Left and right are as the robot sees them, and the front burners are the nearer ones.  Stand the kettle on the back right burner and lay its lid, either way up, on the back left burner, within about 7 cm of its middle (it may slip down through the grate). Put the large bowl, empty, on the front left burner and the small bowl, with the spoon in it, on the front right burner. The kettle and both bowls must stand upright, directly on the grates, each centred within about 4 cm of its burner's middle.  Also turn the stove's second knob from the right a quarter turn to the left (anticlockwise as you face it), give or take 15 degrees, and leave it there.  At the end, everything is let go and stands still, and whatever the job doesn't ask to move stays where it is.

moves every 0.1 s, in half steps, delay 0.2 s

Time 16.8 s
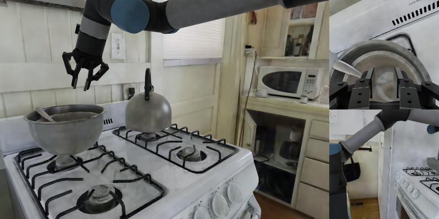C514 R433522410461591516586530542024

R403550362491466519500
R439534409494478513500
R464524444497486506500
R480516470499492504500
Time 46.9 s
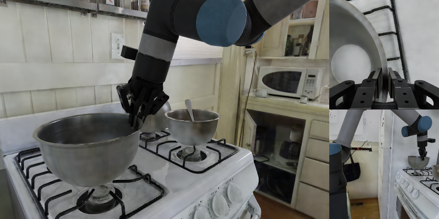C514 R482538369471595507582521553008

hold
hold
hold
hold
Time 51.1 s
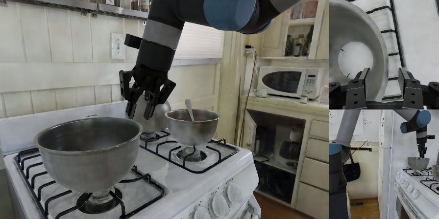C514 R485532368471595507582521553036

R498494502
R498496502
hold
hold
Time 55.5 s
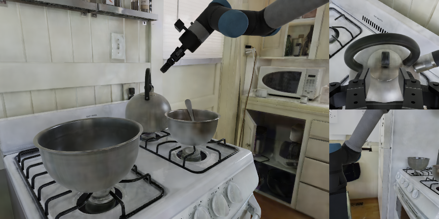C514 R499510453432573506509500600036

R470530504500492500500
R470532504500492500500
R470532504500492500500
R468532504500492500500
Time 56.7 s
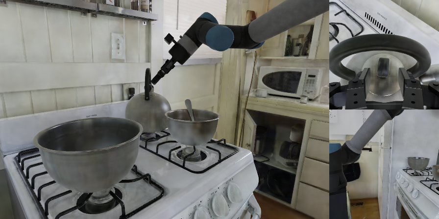C514 R489522455432573500501501600036

R467530498
R476524499
R482516498
R488510500
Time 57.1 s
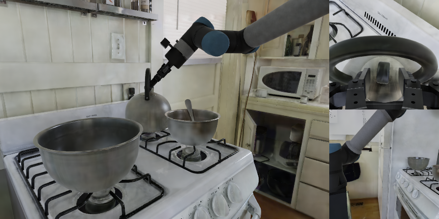C514 R486525455432573500501501600036

R494504499
R496502501
hold
R500498500500498500464
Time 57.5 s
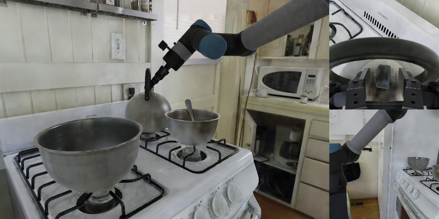C514 R484527455432573500501501600036

R502498500500498500464
R502486500500498500464
R504476499
R512470500500500500479
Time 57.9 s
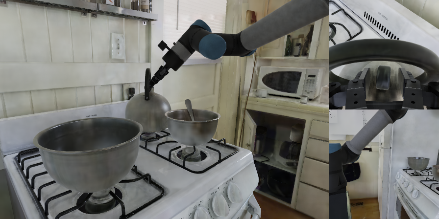C514 R484527455432573500500500600028

R520466499500500500484
R530466500500500500484
R536470501500500500484
R532478500
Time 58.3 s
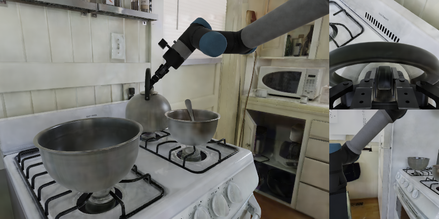C514 R484525455432573499500501600016

R534482499
R534484499
R532486500
R532486500
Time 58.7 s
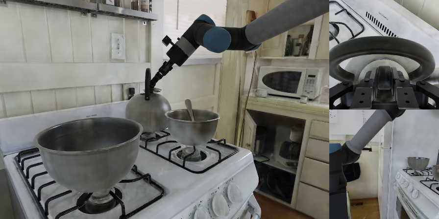C514 R488523455432573499500501600016

R530486498
R530486498
R526488499
R530484498
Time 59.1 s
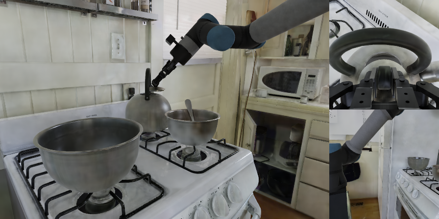C514 R491522455432573499500501600016

R534478499
R538472499
R538468499
R530472498
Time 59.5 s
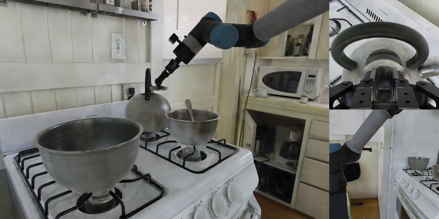C514 R494521455432573499500501600016

R522478497
R514486498
R510490499
R508492497
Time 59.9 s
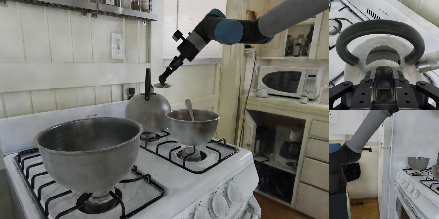C514 R498518455432573499500501600016

R506494497
R504494497
R504496497
R502498500
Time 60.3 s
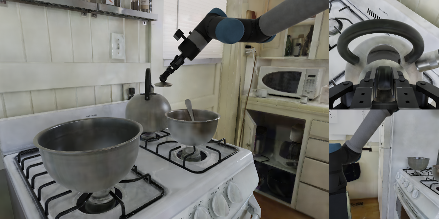C514 R499517455432573499500501600016

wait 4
R498494486
R500478443
R503456387500498500490
R507440328500496498490
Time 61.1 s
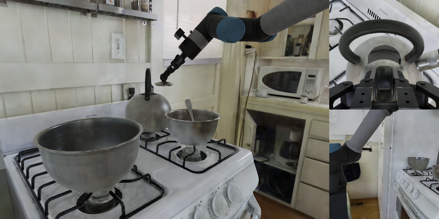C514 R499517454432573499500501600016

R514436286502494498490
R519442278502494498490
R519456308502494498490
R514472365
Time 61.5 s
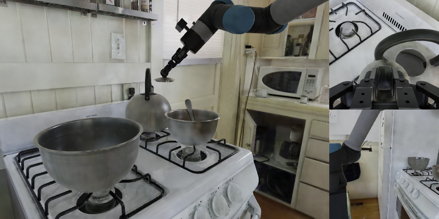C514 R500510437432574498498501600016

R509486416
R504494455
R501498478
R501500490
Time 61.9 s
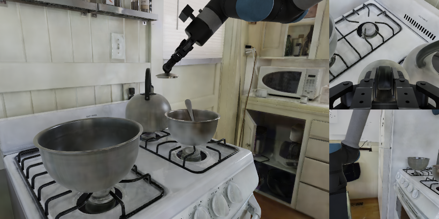C514 R502506419433574497497500600016

R499500494
hold
hold
hold
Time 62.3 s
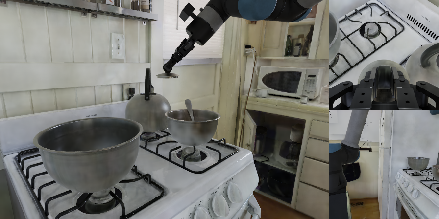C514 R502506417433574497496500600016

R487504506
R452516519500498500490
R397536532
R330564543500494500490
R265596542500492500490
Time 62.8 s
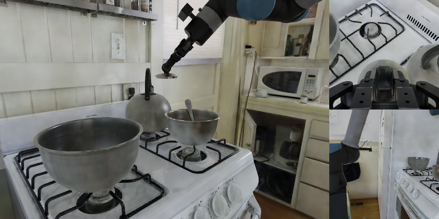C514 R500507417433574497496500600016

R300586531500492500490
R262612514500492500490
R232640488500492500490
R282618483500494500490
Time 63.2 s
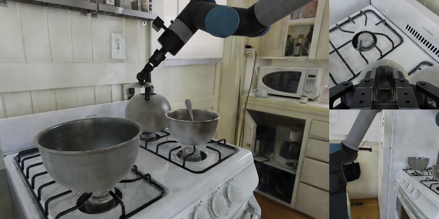C514 R478515422433574496493500600016

R256642458500492500490
R321608461
R304630440498494502490
R300640422498494502490
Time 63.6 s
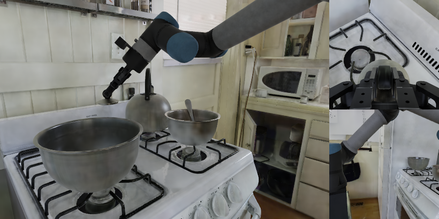C514 R450529420433574494490500600016

R342616433
R353612427
R389590438
R423566456
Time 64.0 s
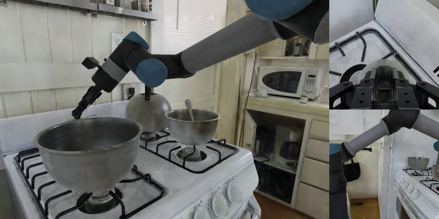C514 R429542413433574492488500599016

R452544472
R474526485
R487516494
R494510499
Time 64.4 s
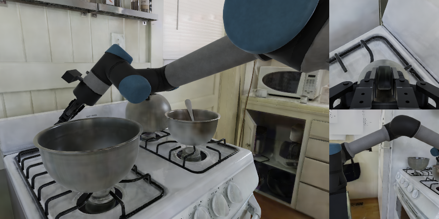C514 R417552406433574491487500599016

R498508500
R498508502
R500506502
hold
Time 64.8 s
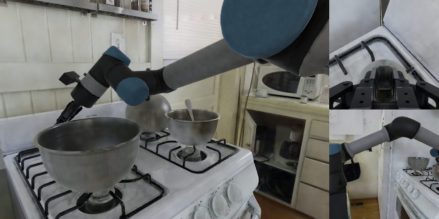C514 R415553405433574491487500599016

hold
hold
R502506500
R500514500
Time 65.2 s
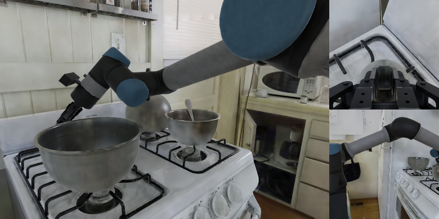C514 R415554405433574491487500599016

R502518500
R502522500
R502522500
R502520500
R502516500
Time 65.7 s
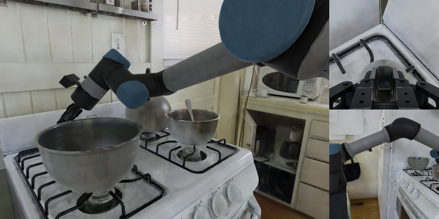C514 R415555405433573491487500599016

R502512500
R502510500
R502506500
R502504500500498500514
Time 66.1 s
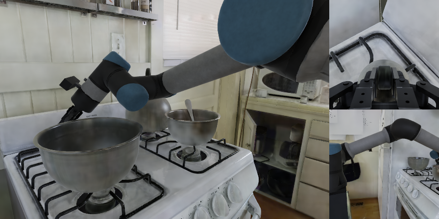C514 R415557405433573491487500599016

R502504500500498500511
R502502500500498500511
R502502500500500500511
R502500500500500500505
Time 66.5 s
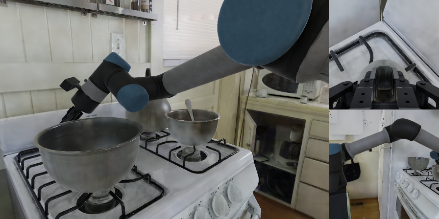C514 R415557405433573491487500599019

hold
hold
R498496500
R498494500
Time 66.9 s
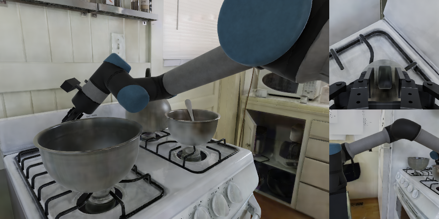C514 R416558405433574491486500599027

R498494500
R498494500
R498494500
R500486500
R504476501
R506468501
R508462501
R510462501
R510460501
